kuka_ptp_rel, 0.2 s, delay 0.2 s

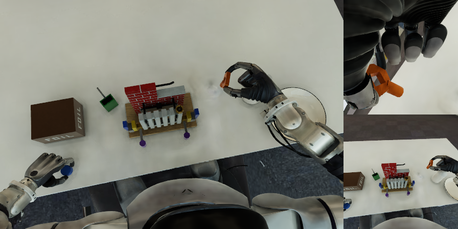R joints -10 -93 19 -38 61 21 -16, 295 -125 231, 24 87 -43, -97 25 -3, 35, tips -8 -67 138, -8 -116 137, 3 -76 82, 19 -75 79, 34 -83 75. L joints 1 90 -67 31 28 -45 47, 133 332 29, -11 -18 -98, 91 -41 -2, 28, tips -11 76 132, -12 117 132, 1 81 78, 15 83 79, 31 83 74. Camera 83 26 718, 28 -2 -96, -8 -100 0

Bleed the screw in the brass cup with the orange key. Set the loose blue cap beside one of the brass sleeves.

R: PTP_REL {A1 -10.29, A2 2.46, A3 9.89, A4 -0.22, A5 0.33, A6 0.55, A7 -0.38}
R: GRIP(21.1)
L: GRIP(17.7)
